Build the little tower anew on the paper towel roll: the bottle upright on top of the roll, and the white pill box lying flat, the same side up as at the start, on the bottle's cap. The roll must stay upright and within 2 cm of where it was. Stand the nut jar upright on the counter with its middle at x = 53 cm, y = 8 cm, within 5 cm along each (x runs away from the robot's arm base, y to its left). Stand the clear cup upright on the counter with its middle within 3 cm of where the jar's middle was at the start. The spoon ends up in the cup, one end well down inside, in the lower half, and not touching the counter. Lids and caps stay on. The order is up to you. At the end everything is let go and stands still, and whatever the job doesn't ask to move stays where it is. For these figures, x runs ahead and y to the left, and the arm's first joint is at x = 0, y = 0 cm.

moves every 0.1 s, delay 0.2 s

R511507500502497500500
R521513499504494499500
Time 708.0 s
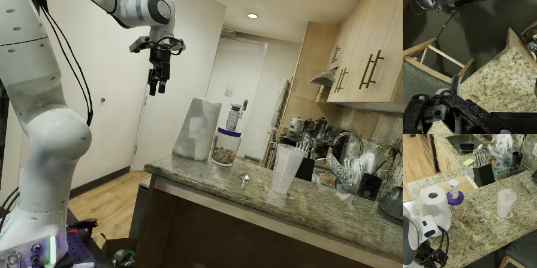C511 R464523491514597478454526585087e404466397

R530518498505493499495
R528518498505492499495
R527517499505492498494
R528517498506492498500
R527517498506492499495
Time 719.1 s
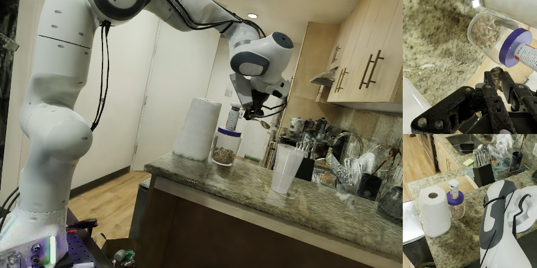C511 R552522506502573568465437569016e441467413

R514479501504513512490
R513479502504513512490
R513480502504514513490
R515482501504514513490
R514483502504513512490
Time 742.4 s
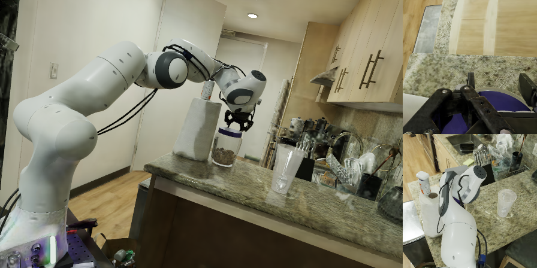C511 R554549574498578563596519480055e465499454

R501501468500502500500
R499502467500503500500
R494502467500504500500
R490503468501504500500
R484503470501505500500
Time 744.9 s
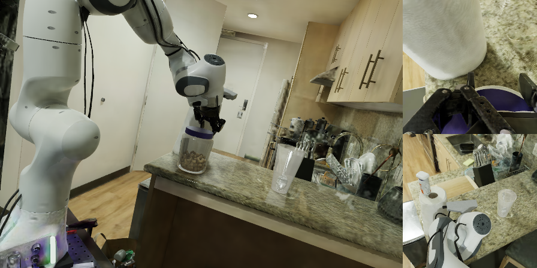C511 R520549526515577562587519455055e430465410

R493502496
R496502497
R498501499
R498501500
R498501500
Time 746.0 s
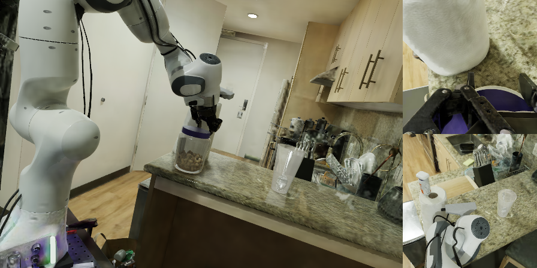C511 R517549525515577562587519454055e428464408

R511489500
R522477499499501500500
R531471498499502500500
R531476497
R531486495499501500500
R532489493
R532493491499501500500
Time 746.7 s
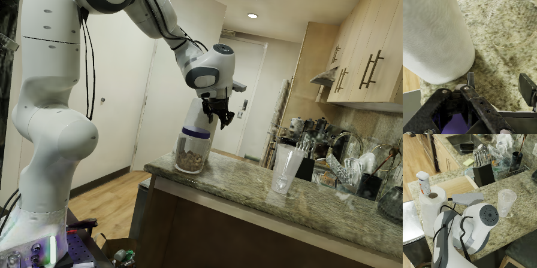C511 R529540523517578560586519452055e431465410

R532496491
R532498491500501500500
R532498490500501500500
R531497490500501500495
R531496491500501500495
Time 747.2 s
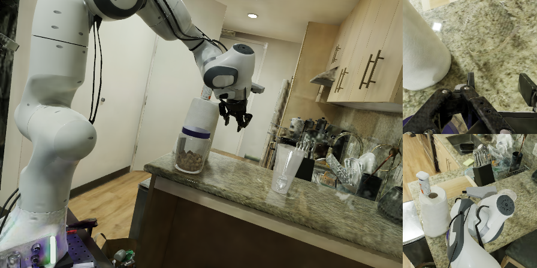C511 R545538517518579558584518449055e437466414

R532497491500501500495
R532497491
R532497491500501499500
R532497490
R531497491500501500500
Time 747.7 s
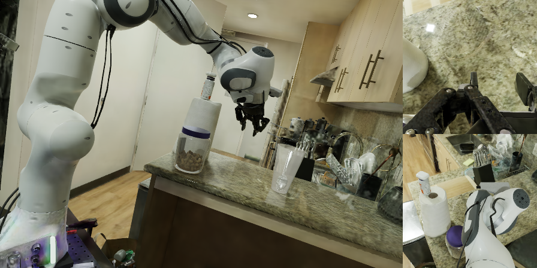C511 R561538511520580557583517447049e444469419

R532497491
R533497491500500500500
R532497491500501500500
R532497491
R532496491499501499500
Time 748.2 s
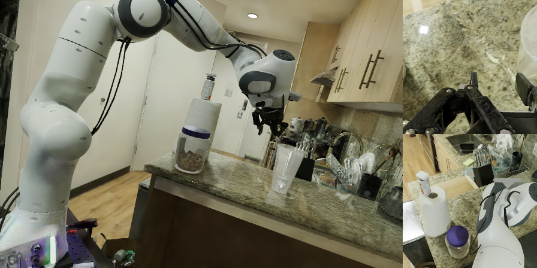C511 R577538505521580556582517445049e453473424

R532497490499500499494
R532497491500500500494
R532496491500501500495
R532496491
R518497497
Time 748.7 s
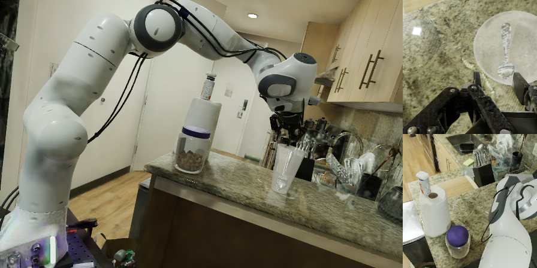C511 R595537498523581554580516442042e464480428

R515497497
R516496496500500500500
R519497495
R514499497
R510497500500500499500
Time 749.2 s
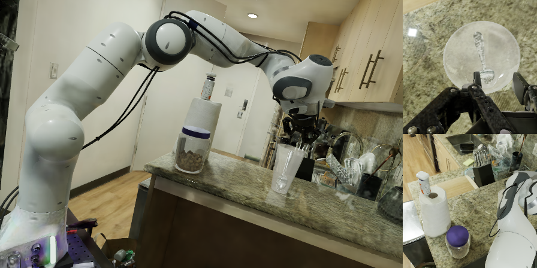C511 R604537495523581554580516442042e472486429

R508496500
R509497499
R509499498
R508497500
R507497500500500500500
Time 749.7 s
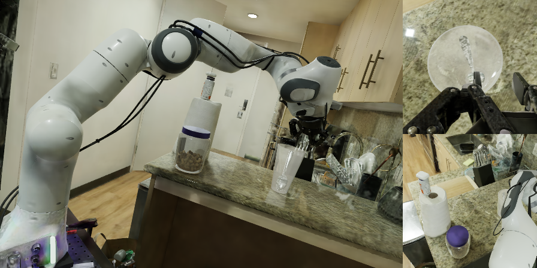C511 R609537492524581553579515441042e477490429

R507497500
R505498501
R502498502
R500497502
R500497502
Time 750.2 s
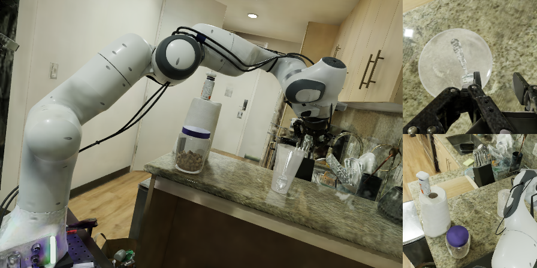C511 R612537492524581553579515441042e479493429

R500498502
hold
hold
hold
hold
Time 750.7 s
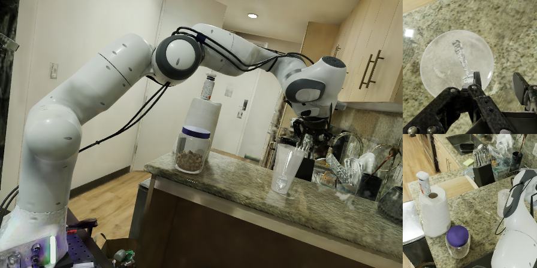C511 R612536492524581553579515441042e480493429

R502508506
R504516511
R504514510
R504510508
R502506506
R503510507
R503508505
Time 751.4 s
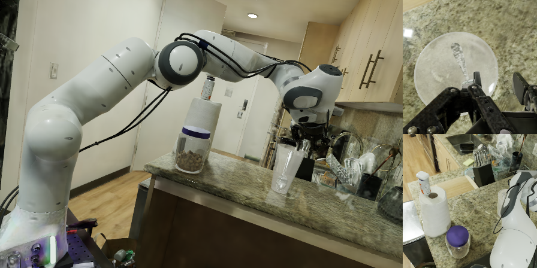C511 R613542496524581553579515441042e481496431

R503504504
R501502504
R502506505
R502507504
R503505504
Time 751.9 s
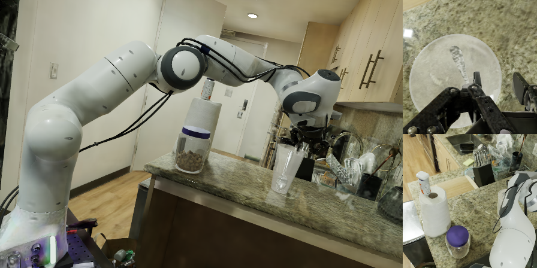C511 R614546499524581553579515441042e483499432

R502503503
R501501502500501500460
R500500501500501500460
R500500501500500500461
R500500500500500500471
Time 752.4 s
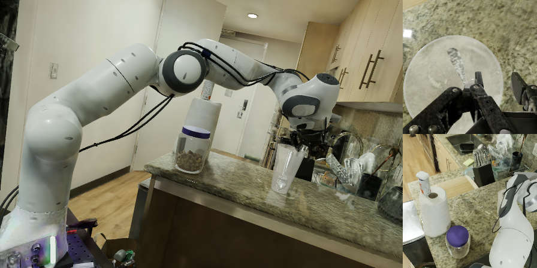C511 R615548500524581553579515441034e484500433

R500500499500500500480
R500500500500500500489
R499500500500500500490
R499500500500500500490
R496488504
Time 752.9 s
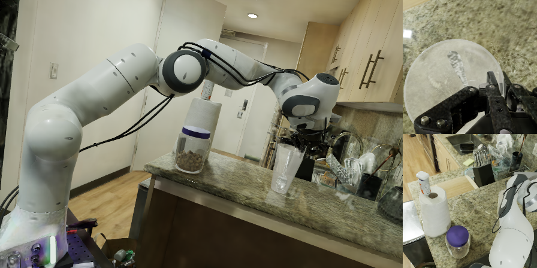C511 R615548500524581553579515441010e483500433

R493476509
R485476517500499500490
R480487521500497500490
R478500524
R480500524500498500490
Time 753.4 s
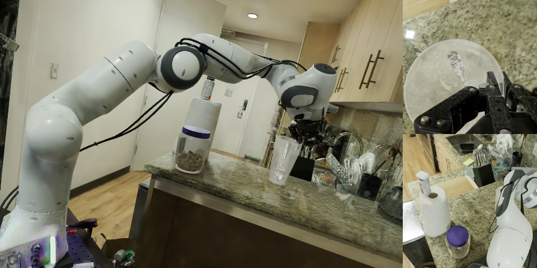C511 R609541506523581553581515443009e481497434

R479498523500497500490
R479498522
R479499522500498499490
R479499524500497499490
R479499524500497500490
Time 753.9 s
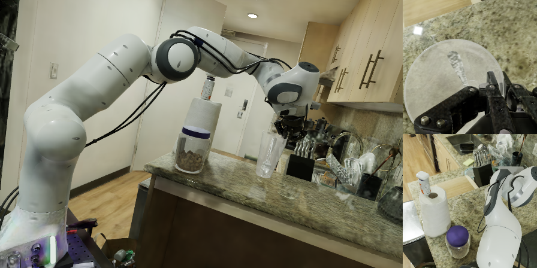C511 R600541518520581554583515446009e475493437

R481499521501498500490
R480499522501498500490
R479498523500498500490
R479499523500497500490
R480499524
